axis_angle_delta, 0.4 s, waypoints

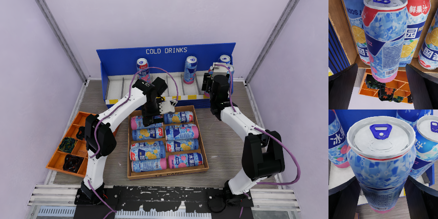R 517 -256 244, 97 -12 -18, -12 -99 6, 65. L 354 83 145, 9 -7 -99, -99 -12 -9, 79. Camera -95 -21 892, 56 2 -83, 1 -100 -2

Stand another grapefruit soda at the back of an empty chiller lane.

right position: 11.5 1.3 2.2; rotation: 0.24 -0.97 0.02 10.2; gripper: 2.4
left position: 0.0 -0.4 -5.0; rotation: 0.59 0.81 -0.08 7.1; gripper: 7.1
